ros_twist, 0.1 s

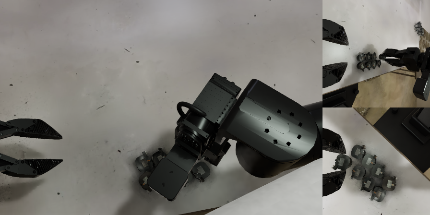R 299 -50 59, -1 -1 -100, 71 71 -1, 35. L 330 202 146, -7 -82 -57, -100 8 0, 36. Camera 149 51 827, 31 -6 -95, -19 -98 0

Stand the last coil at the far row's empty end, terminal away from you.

right_twist: {linear: {x: 0.009, y: -0.005, z: -0.030}, angular: {x: 0.01, y: -0.03, z: 0.02}}
right_gripper: {position: 0.024}
left_twist: {linear: {x: 0.000, y: 0.000, z: 0.000}, angular: {x: 0.00, y: 0.00, z: 0.00}}
left_gripper: {position: 0.037}
